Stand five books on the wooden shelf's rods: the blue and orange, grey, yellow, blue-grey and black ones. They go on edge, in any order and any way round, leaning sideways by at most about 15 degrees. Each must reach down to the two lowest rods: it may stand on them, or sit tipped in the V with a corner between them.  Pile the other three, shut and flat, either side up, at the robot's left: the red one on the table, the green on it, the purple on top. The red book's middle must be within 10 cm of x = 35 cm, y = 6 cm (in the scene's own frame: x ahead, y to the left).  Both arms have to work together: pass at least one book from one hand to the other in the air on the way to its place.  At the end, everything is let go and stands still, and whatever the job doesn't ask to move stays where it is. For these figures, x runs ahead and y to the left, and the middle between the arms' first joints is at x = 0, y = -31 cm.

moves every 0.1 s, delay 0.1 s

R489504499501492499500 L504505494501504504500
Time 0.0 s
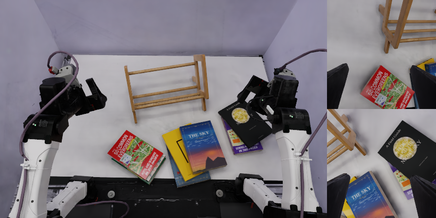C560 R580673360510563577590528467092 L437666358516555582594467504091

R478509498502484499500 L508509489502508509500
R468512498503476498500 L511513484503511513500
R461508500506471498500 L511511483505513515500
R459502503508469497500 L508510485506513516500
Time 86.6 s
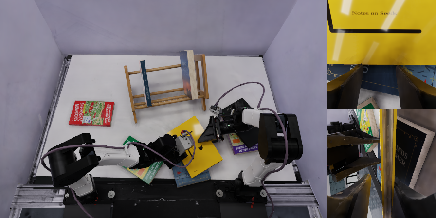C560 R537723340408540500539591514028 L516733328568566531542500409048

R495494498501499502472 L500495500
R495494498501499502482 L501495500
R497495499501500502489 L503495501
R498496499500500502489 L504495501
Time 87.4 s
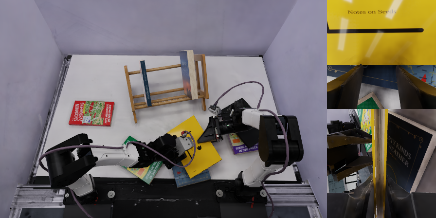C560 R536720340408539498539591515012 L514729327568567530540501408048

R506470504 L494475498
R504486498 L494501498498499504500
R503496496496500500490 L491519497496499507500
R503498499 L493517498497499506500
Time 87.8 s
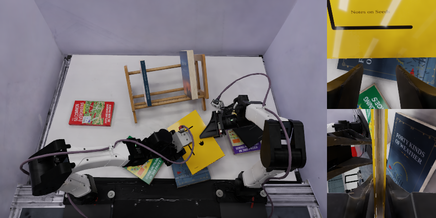C560 R537713341408539500538591517012 L513719327570564531540501408048

R503498501 L495514499498499504500
R503499502 L496512500498499503500
R502500503 L497508500
R501501503 L498505500
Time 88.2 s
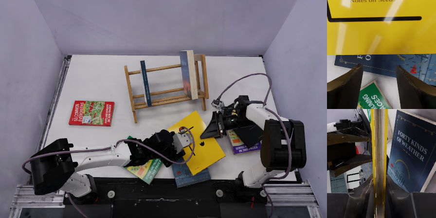C560 R537712341408539500538591516012 L513722327568567530540501408048

R500502502 L499503500
R500502501 L499503500
L499502500
L499502500
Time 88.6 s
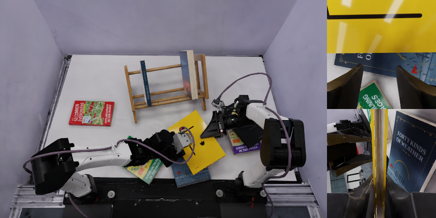C560 R537712341408539499538591516012 L513722327568567530540501408048

L499502500
hold
hold
hold
hold
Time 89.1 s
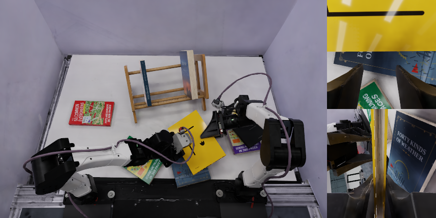C560 R537712341408539499538591516012 L512723327567568530540500408048

hold
hold
hold
hold
hold
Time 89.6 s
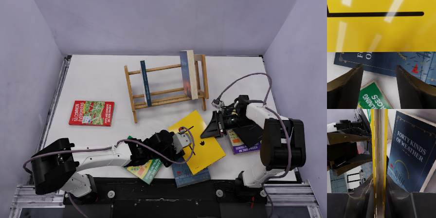C560 R537712341408539499538591516012 L512723327568567530540500408048

hold
R503484507506502494490
R506468513512503488490
R506454522517505484490
R504447525520507481490
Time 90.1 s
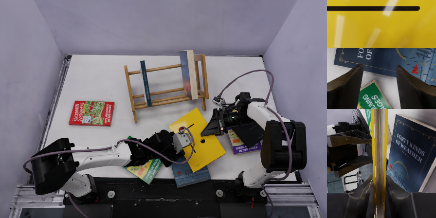C560 R538706345410544505544587524012 L512723327568567530540500408048

R499453526518509481490
R494463526515510481490
R489468530515512481490
R486468537519514481490
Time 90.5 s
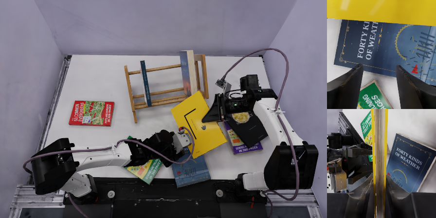C560 R536691351418555517558574534012 L512723327568567530540500408048

R482464542524516482490
R480460545528517484490
R477457547530519485490
R475455549532520486490
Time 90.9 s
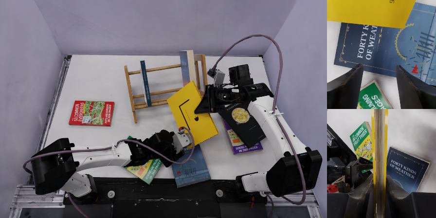C560 R528684358430564531571558540012 L512723327568567530540500408048

R473452549533521488490
R471449550534522489490
R470449549535524490490
R468449549535525491490
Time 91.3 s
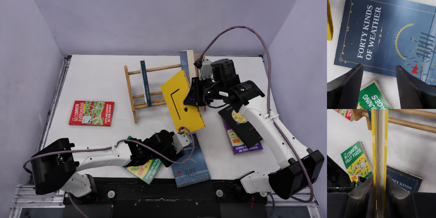C560 R517675364442564550581538545012 L512723327568567530540500408048

R468449545535527492490
R468445543536528494490
R473443540536528496490
R478443537535527498490
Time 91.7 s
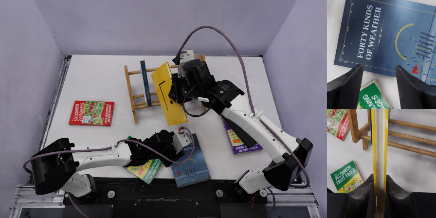C560 R503670367456559567589517543012 L512723327568567530540500408048

R486447534533527500490
R491451532531526501490
R496457531529525501490
R500461531528524502490
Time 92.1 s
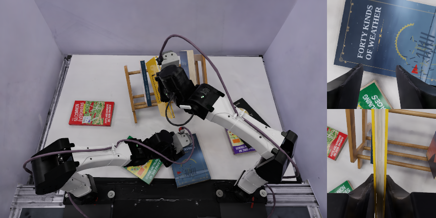C560 R496666371469550581594503535012 L512723327568567530540500408048

R503470538524520504490
R504478544521517506490
R503487548518514506490
R502497550515513506490
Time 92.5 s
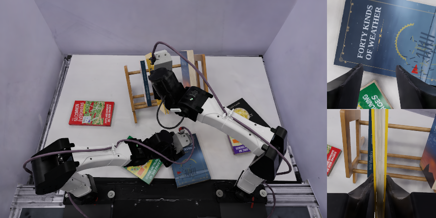C560 R493666378474541587596499529012 L512723327568567530540500408048

R503501549513512505490
R502498543513510505490
R501491536513508506490
R501482527513507507490
